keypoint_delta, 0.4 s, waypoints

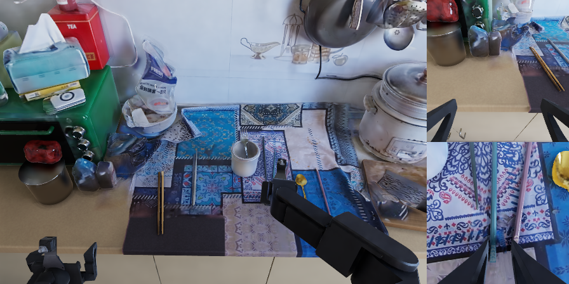R 201 852 596, 8 88 46, 99 0 -16, 27. L -338 747 375, 2 35 93, 100 -2 -1, 99. Camera 872, 0 71 70, 100 -1 0

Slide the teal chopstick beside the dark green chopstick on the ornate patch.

R499508500493500501502501500 L500500500496500500505500500
